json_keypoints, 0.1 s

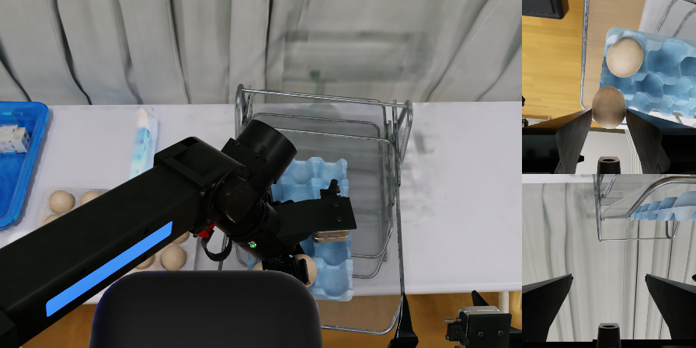R 250 -247 243, 99 2 -12, -2 100 1, 86. L 308 -81 228, 0 -51 -86, 100 7 -4, 40. Camera -7 -5 856, 59 -4 -80, -3 -100 3
{"right": {"points": [131.0, -249.5, 257.0, 251.2, -299.6, 242.2, 249.0, -194.0, 243.5]}, "left": {"points": [307.6, -19.3, 331.1, 337.4, -78.7, 226.8, 277.8, -83.0, 229.4]}}

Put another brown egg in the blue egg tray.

{"right": {"points": [131.0, -249.5, 257.1, 251.2, -299.6, 242.3, 249.0, -194.0, 243.6]}, "left": {"points": [310.8, -20.4, 333.0, 341.7, -81.2, 230.8, 289.2, -85.9, 231.3]}}
